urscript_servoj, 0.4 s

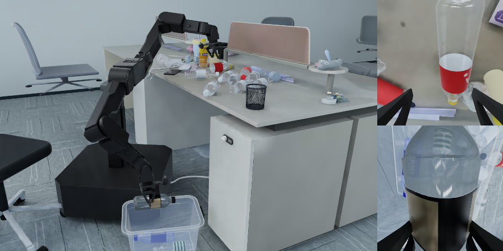R joints 3 67 58 -95 -47 -24 40, 186 -463 277, 14 -25 -96, 36 -89 28, 55. L joints -29 -141 25 82 -34 -43 69, 464 396 861, 17 3 -99, -50 86 -6, 82. Camera 524 -1827 1184, -10 93 -34, 99 11 0
servoj([0.0441, 1.1635, 1.0063, -1.6640, -0.8136, -0.4168, 0.7038]) # right
rq_move(114) # right
servoj([-0.5008, -2.4671, 0.4294, 1.4320, -0.5859, -0.7518, 1.1990]) # left
rq_move(46) # left

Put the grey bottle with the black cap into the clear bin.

servoj([0.0777, 1.1269, 0.9982, -1.6039, -0.7896, -0.4099, 0.6856]) # right
rq_move(143) # right
servoj([-0.5116, -2.4619, 0.3904, 1.4049, -0.6111, -0.7452, 1.2243]) # left
rq_move(42) # left
